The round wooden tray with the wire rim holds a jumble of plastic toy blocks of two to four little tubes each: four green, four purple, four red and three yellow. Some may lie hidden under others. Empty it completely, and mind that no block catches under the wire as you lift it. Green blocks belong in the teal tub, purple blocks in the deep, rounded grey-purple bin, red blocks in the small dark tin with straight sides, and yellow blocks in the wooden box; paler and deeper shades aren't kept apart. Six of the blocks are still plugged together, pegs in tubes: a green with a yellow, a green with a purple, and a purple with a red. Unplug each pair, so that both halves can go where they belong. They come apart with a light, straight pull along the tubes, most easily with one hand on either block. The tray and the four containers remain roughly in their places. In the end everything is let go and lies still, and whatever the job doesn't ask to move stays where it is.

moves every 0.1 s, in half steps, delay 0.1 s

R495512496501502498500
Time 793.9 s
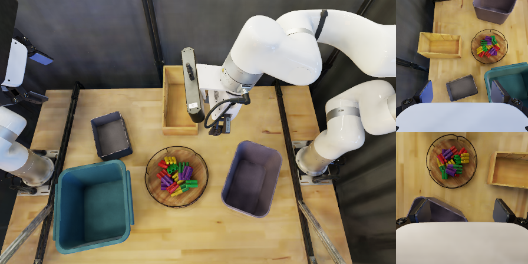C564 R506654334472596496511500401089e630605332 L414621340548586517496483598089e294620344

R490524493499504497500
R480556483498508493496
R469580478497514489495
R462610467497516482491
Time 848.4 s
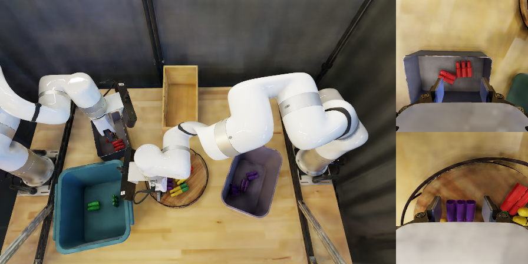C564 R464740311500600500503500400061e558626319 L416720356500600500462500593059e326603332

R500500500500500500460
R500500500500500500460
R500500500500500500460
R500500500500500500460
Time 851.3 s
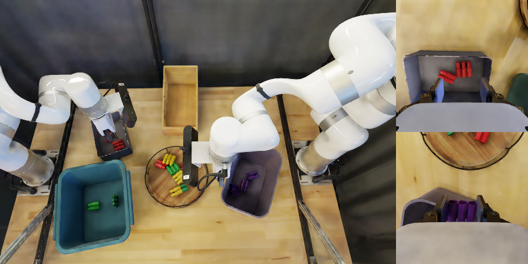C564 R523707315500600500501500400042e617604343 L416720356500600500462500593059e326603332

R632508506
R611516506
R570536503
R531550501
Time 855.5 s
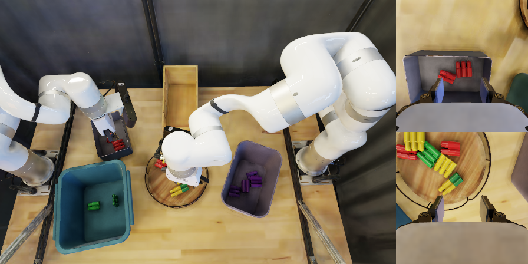C564 R483711304500600500409500541054e581609330 L416720356500600500462500593059e326603332

R440578492500586500500
R465584497500574500495
R482582503501560498495
R494560505501540498500
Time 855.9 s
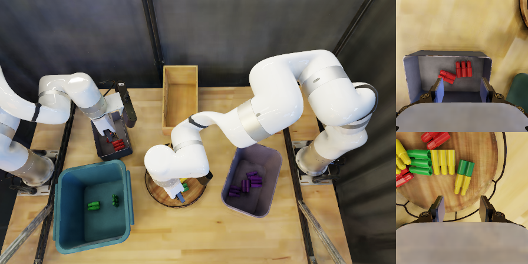C564 R474727302499600500447500585050e569615326 L416720356500600500462500593059e326603332

R499542504501524498500
R499518504500512500500
R501508503
hold
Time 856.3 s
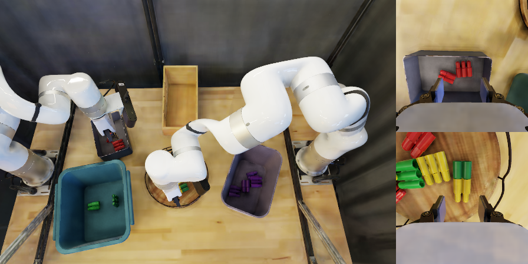C564 R474732303500600500456500590050e565618325 L416720356500600500462500593059e326603332

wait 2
R500506500
R500514500
R502520501
R502522501
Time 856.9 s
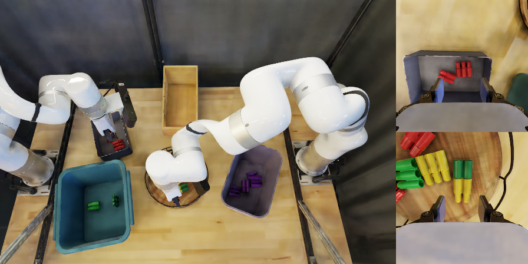C564 R474734303499600500456500590050e565619324 L416720356500600500462500593059e326603332

R500522500
R502522501
R502522501
R502520501
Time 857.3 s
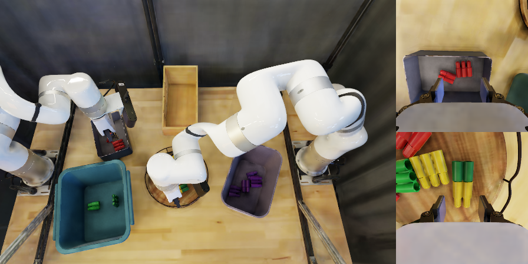C564 R473738303499600500456500590050e563620324 L416720356500600500462500593059e326603332

R502512501
R502504501
hold
hold
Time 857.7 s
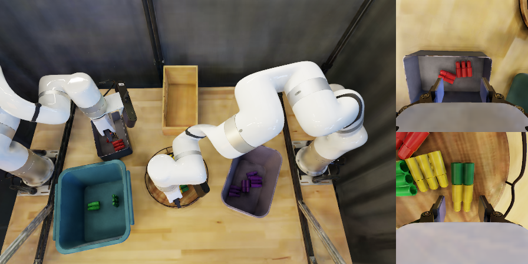C564 R474740303500600500456500590050e562621324 L416720356500600500462500593059e326603332

R500500500501500498460
R500500500501500498460
R498500499500500500461
R500500500500500500473
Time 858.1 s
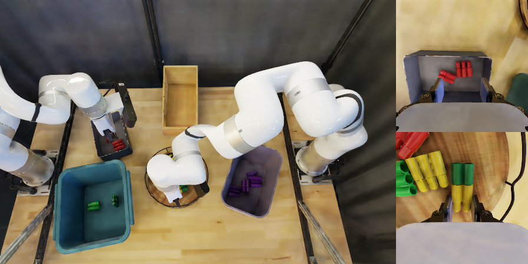C564 R474740303500600500456500590028e562621324 L416720356500600500462500593059e326603332

R500500500500500500473
R500500500500500500473
R500488500
R500474500
R496448499
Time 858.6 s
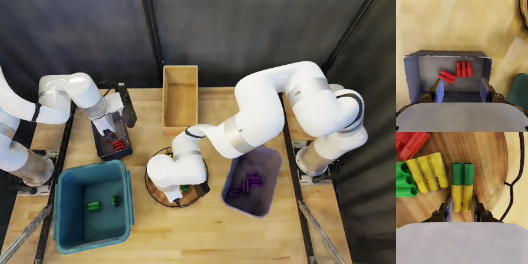C564 R474738303501600500456500590028e564619324 L416720356500600500462500593059e326603332

R496430499
R496424505500486506490
R501428511500474508490
R507452513502448515490
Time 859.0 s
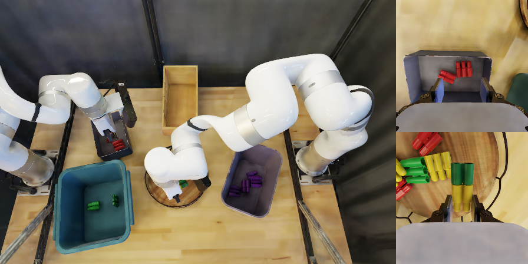C564 R474724304498600500447499585028e570615326 L416720356500600500462500593059e326603332

R505472510504422522490
R515486511509416519490 L500488500501502498500
R515484513512418521490 L500476500502504494500
R515482513514418521490 L508444496500506485500
